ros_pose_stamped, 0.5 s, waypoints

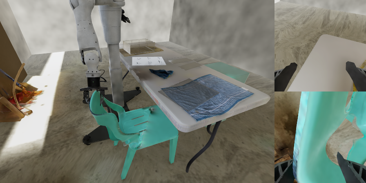R -258 -623 -16, -13 -38 -92, 99 -12 -9, 58. L 284 578 296, 75 35 -56, 43 -90 1, 82. Camera -218 -1270 471, 27 79 -55, 95 -32 0
right_pose: {position: {x: -0.2579, y: -0.6233, z: -0.0160}, orientation: {x: 0.726, y: 0.657, z: -0.178, w: 0.101}}
right_gripper: {position: 0.0577}
left_pose: {position: {x: 0.2840, y: 0.5779, z: 0.2962}, orientation: {x: -0.861, y: -0.196, z: -0.459, w: 0.097}}
left_gripper: {position: 0.0822}

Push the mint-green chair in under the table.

right_pose: {position: {x: -0.1984, y: -0.6298, z: -0.0173}, orientation: {x: 0.732, y: 0.651, z: -0.168, w: 0.111}}
right_gripper: {position: 0.0555}
left_pose: {position: {x: 0.2837, y: 0.5777, z: 0.2964}, orientation: {x: -0.861, y: -0.196, z: -0.460, w: 0.097}}
